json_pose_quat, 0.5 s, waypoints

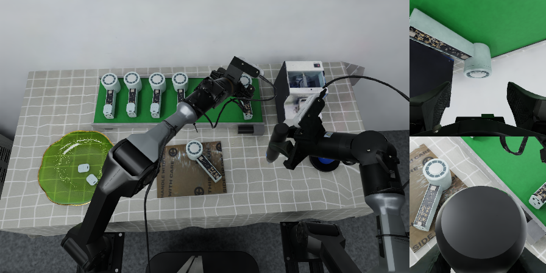R 227 -198 244, 42 55 -72, 78 -63 -2, 37. L 468 -139 137, 57 -47 -67, 64 77 1, 79. Camera -9 7 857, 38 -3 -92, -5 -100 1
{"right": {"position": [0.227, -0.198, 0.244], "rotation": [0.169, -0.838, -0.399, -0.331], "gripper": 0.037}, "left": {"position": [0.468, -0.139, 0.137], "rotation": [0.382, 0.312, 0.860, -0.133], "gripper": 0.079}}

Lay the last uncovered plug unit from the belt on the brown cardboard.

{"right": {"gripper": 0.000}, "left": {"position": [0.500, -0.165, 0.140], "rotation": [0.381, 0.392, 0.818, -0.177], "gripper": 0.081}}
